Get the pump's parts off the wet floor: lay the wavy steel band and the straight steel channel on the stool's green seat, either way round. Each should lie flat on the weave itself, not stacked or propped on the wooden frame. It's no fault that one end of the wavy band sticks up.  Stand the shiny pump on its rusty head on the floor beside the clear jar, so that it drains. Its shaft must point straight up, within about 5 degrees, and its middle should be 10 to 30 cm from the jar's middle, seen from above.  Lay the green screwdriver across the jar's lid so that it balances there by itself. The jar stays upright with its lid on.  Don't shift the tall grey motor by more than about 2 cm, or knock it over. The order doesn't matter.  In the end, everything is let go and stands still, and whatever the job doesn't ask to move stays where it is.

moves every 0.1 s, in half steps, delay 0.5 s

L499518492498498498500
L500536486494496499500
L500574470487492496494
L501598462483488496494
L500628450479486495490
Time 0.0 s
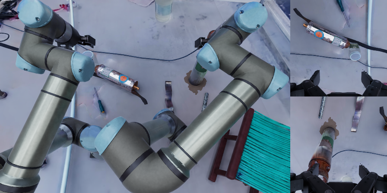C562 R572636391503586552400503502088 L429637395503586550400501504088

L499638446479484495500
L499646442477484493491
L501644441477482495495
L501644443477482495491
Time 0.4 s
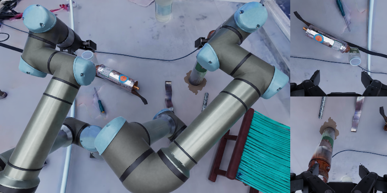C562 R572636391503586552400503502088 L429648390503589545400503499082

L501644443477482497495
L501644443477482497490
L501644441477482497495
L499644444477482497490
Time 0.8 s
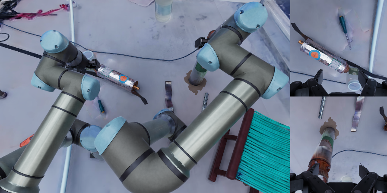C562 R572636391503586552400503502088 L428674380502595532401506488072

L499646446478482499500
L499638460478482501491
L501630474480484500500
L501598488486488500495
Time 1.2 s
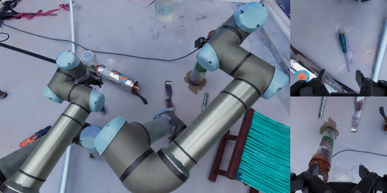C562 R572636391503586552400503502088 L428701370501598518403505476062

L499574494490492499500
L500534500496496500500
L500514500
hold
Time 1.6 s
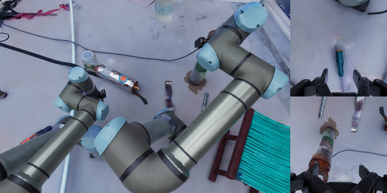C562 R572636391503586552400503502088 L428726362500600505406502465054

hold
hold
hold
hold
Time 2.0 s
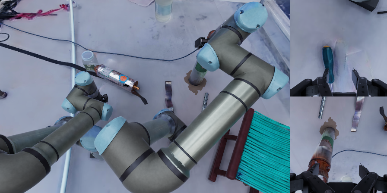C562 R572636391503586552400503502088 L428735361500600500408500462052

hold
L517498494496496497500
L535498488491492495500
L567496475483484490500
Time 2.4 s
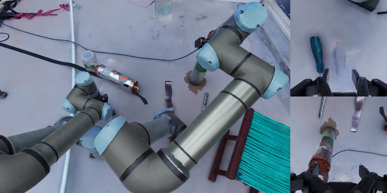C562 R572636391503586552400503502088 L428735361500600500408500462052

L587496469478480489500
L581494472479480491500
L564496478483486492500
L531498488492492497500
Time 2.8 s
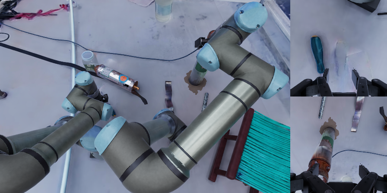C562 R572636391503586552400503502088 L431735360501600498408500460052

L513500494
hold
hold
hold
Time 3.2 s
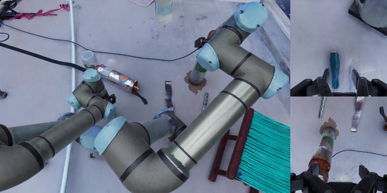C562 R572636391503586552400503502088 L444734355508599487414500450052

L502514500
L506528499
L506542499
L506546499
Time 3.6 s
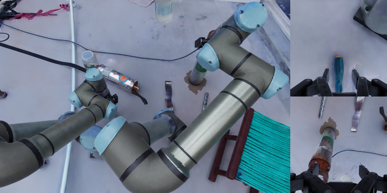C562 R572636391503586552400503502088 L446734355509599485414500448052

L502538500
L502528500
L500512500500502500495
L500506498500502500495
L500502498500500500460
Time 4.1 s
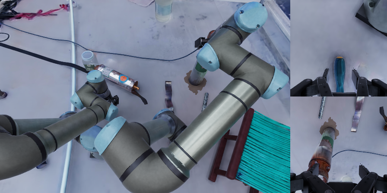C562 R572636391503586552400503502088 L447740355509599485414500448052

L500502498500500500460
L500502500500500500460
L500502500500500500471
L500502500500500500471
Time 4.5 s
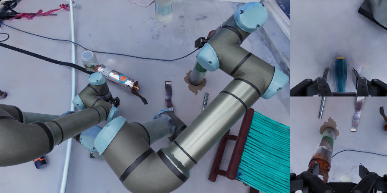C562 R572636391503586552400503502088 L447743355508599485414500449047

L500500500500500500471
hold
L500482500
L500466500
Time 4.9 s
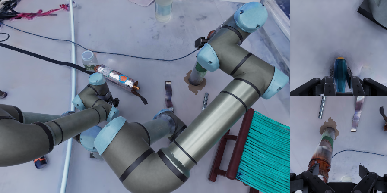C562 R572636391503586552400503502088 L447743355508599485414500449029

L500426504
L499402504
L487378528502490500490
L474378550502480500490
L455398588502460502490
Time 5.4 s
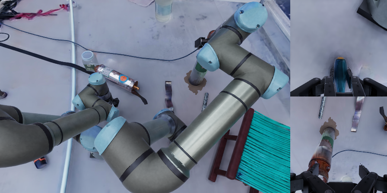C562 R572636391503586552400503502088 L447741355508599485414499449029

L445422606502448502490
L434444621500438504490
L435448623502440502490
L433452627502442502490
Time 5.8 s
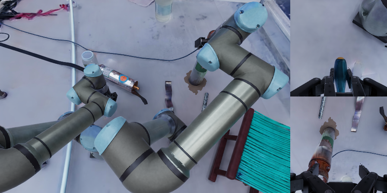C562 R572636391503586552400503502088 L445721359509599486417500444029

L433452625502442500490
L433452625502442500490
L435452625500442498490
L435452625500442498490
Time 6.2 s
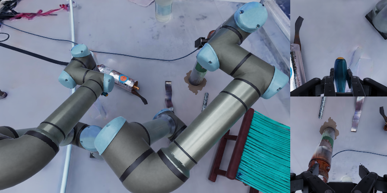C562 R572636391503586552400503502088 L434709379511599490441499419029

L435450625500442496490
L439454612500446496490
L444460604500450496490
L459472576500464498490
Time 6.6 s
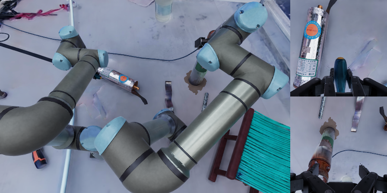C562 R572636391503586552400503502088 L422700402514599496473500404029

L471478556500474498490
L487490526500488498490
L494494513500494498490
hold
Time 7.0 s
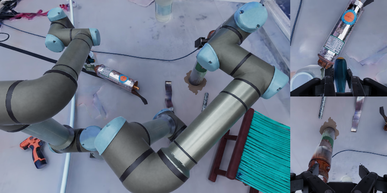C562 R572636391503586552400503502088 L412693421516599501504500400029

hold
hold
L500506516
L500514532
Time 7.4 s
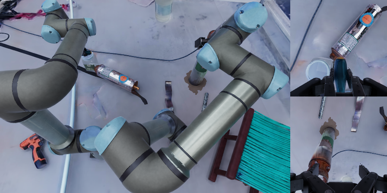C562 R572636391503586552400503502088 L408689430517598503519500402029

L498526565
L499536587
L499554589
L501568576
L501564540
L502552520
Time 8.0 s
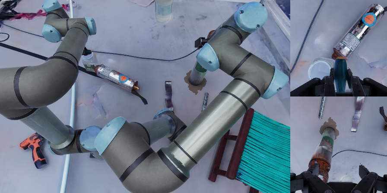C562 R572636391503586552400503502088 L407691435517598503519499402029

L502534500
L502528500
L502514500
L502508500
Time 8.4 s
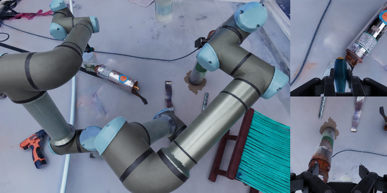C562 R572636391503586552400503502088 L407702449517598503519500402029

hold
hold
hold
L500500500500500500517
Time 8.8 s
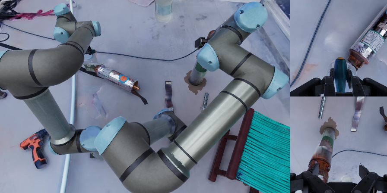C562 R572636391503586552400503502088 L407707449517598503519500402029

L500500500500500500517
L500498500500500500517
L500498500500500500510
L500478500
L500456500
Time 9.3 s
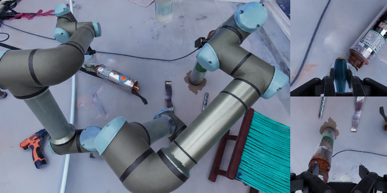C562 R572636391503586552400503502088 L407707449517598503519500402029

L500418500
L500396500
L500400502
L500422500
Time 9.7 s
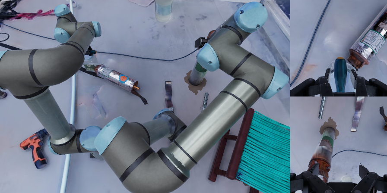C562 R572636391503586552400503502088 L407707449517598503519499402046

L500460500
L500480500
hold
hold
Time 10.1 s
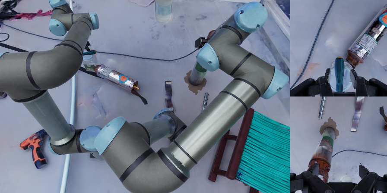C562 R572636391503586552400503502088 L407691449517598503519499402046

hold
hold
R494518497498500500500
R487536492494500501500
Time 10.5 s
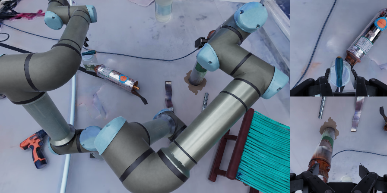C562 R572636391503586552400503502088 L407686449517598503519499402046

R472578483488500499500
R461602479484498500500
R450632474480498500493
R448638470478498501493
R446646468476498501490
R446646468476498501500
R446648468476498501494
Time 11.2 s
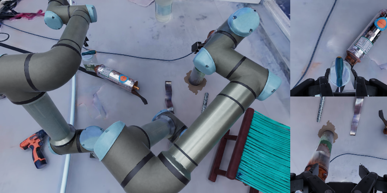C562 R568648389503589546400503501088 L407686449517598503519500402046

R446648468476498501500
R446648468476498501494
R446646470476498501500
R446648470478498501493
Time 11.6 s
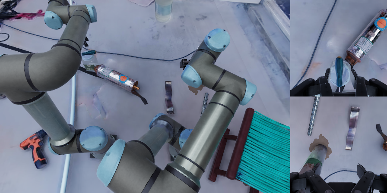C562 R558673384502594533400502499077 L407686449517598503519500402046

R448648470478498501500
R461642477478498501494
R474634483478498501500
R489602491484498500500
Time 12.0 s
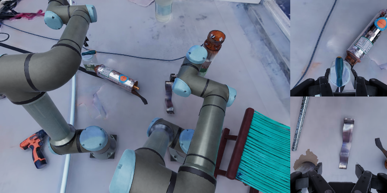C562 R549700378501598519400501498071 L407686449517598503519500402046

R495576495488498501500
R500536498
R500516498
hold
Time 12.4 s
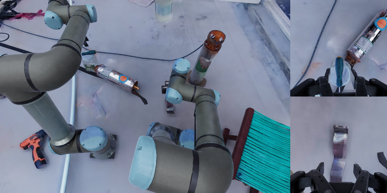C562 R541725374500600505400501496065 L407686449517598503519500402046

hold
hold
R500514504
R499528508
